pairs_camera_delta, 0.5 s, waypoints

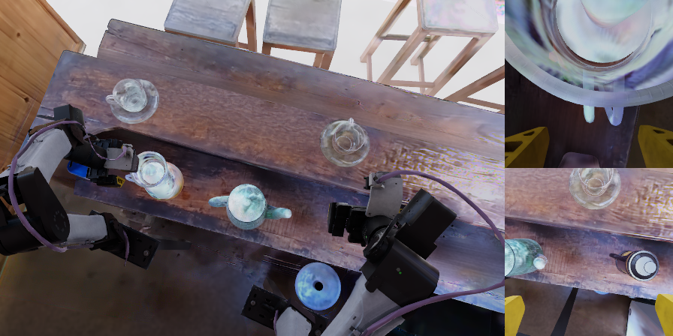R 220 87 688, 6 -23 97, 100 9 -4, 94. L -358 -2 974, 35 26 90, -5 97 -25, 66. Camera 1121, 0 -23 -97

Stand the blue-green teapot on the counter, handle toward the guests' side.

R: position x=-33 y=+13 z=+93 rotation rx=+3.0 ry=-13.6 rz=-43.3 grip=-15 | L: position x=+29 y=-6 z=-82 rotation rx=+0.2 ry=-2.8 rz=-9.4 grip=+1
